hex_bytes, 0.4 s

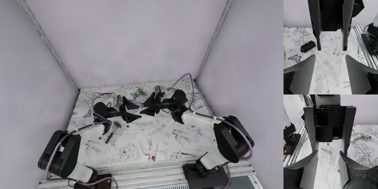R -15 540 374, -99 -11 -10, -10 2 99, 38. L -35 568 373, 99 -13 10, 10 -2 -99, 58. Camera 824, -2 75 66, 100 3 0

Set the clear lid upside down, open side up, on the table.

8027FC804800800800ADD7C780C5B08B179A79553E
